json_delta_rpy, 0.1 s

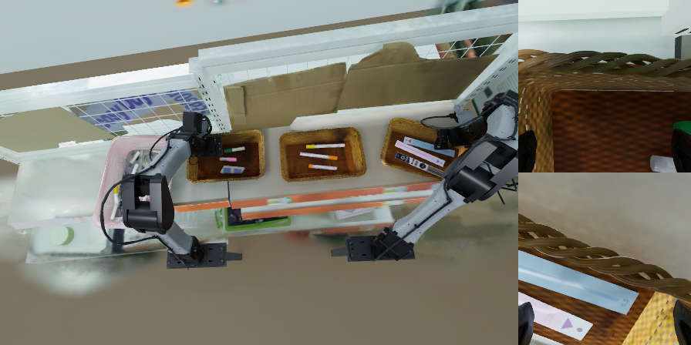R 329 -600 45, 5 2 -100, -2 -100 -2, 98. L 385 271 43, 31 1 -95, 3 -100 0, 98. Camera -24 -4 957, 31 8 -95, -4 -99 -10

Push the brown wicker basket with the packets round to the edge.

{"right": {"position": {"x": 9.6, "y": -4.2, "z": -0.7}, "rotation": {"roll": -0.1, "pitch": -0.6, "yaw": 0.0}}}
